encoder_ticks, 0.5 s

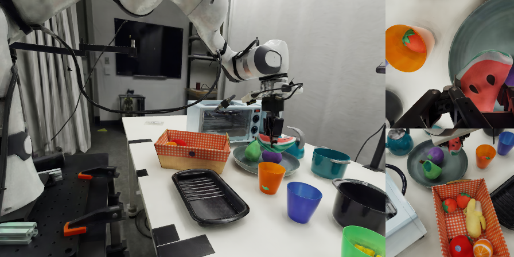R joints 14 52 -11 -73 -4 121 35, 730 34 115, -5 -21 -98, 43 87 -22, 44. Camera 212 -474 347, 37 89 -27, 93 -37 5
2207,2638,1921,1218,2003,3421,2449,44

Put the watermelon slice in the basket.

2209,2616,1921,1187,2002,3426,2436,4
